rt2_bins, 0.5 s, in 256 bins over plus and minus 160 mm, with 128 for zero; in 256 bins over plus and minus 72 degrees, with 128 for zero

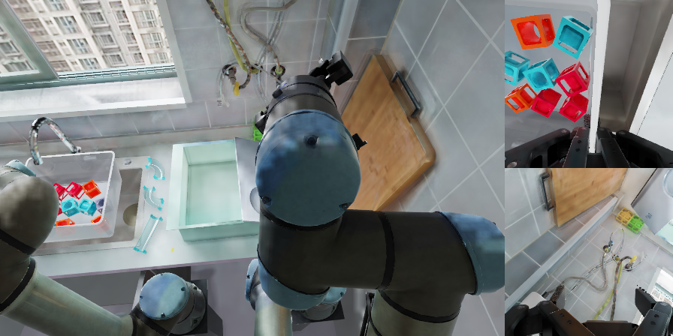R 200 -124 921, 84 -18 -51, -18 79 -58, 88. L 394 753 329, 45 -10 -89, -3 99 -13, 5. Camera -171 -22 1266, 54 -3 -84, -9 -100 -2

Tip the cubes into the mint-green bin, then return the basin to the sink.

0 128 128 128 128 128 128 0 124 114 162 128 128 128 255
